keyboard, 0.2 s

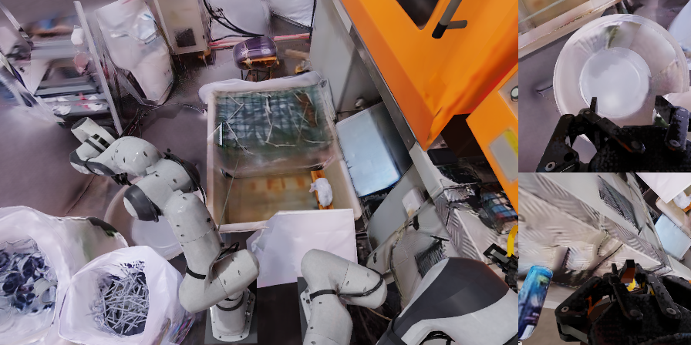R 483 569 137, 44 82 36, -66 2 75, 31. L -585 1037 665, 25 97 -8, -33 0 -95, 85. Camera 1520, -2 83 55, 100 3 0

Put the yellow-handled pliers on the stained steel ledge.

R> d51 f32 s33 i3 e8 l2 x31
